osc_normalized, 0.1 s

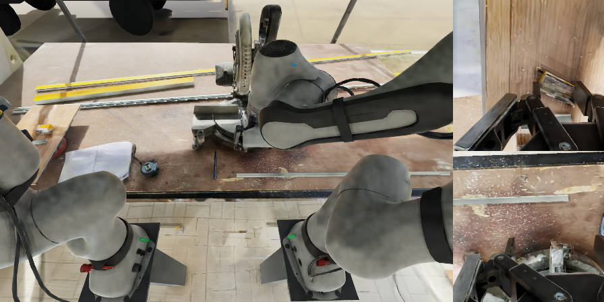R 265 -131 186, 6 -1 -100, 2 100 0, 88. L 338 755 107, 0 1 -100, -13 99 0, 43. Camera -124 -26 705, 59 -1 -81, -2 -100 -1

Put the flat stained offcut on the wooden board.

[0.000, 0.000, 0.000, 0.000, 0.000, 0.000, -1.00, -0.003, 0.001, 0.002, 0.003, -0.001, 0.001, -0.55]
